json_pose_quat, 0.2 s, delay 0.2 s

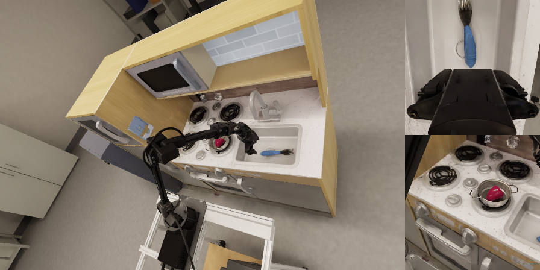R 327 -187 109, 8 -13 -99, -100 -2 -8, 50. Camera -13 -501 791, 40 60 -69, 28 -80 -53
{"arm": {"position": [0.327, -0.187, 0.109], "rotation": [0.017, 0.709, -0.700, 0.076], "gripper": 0.050}}

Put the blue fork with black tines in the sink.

{"done": true}
